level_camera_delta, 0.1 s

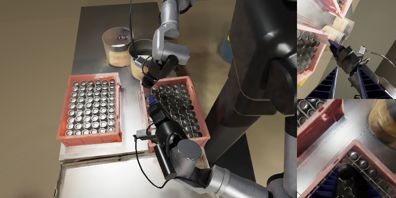R -2 698 563, -33 91 26, 61 0 79, 29. L 18 588 405, -33 25 91, -49 -87 6, 44. Camera 860, 0 82 57, 100 0 0

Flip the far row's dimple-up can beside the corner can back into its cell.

R502515500500500499471 L500500500500500500501
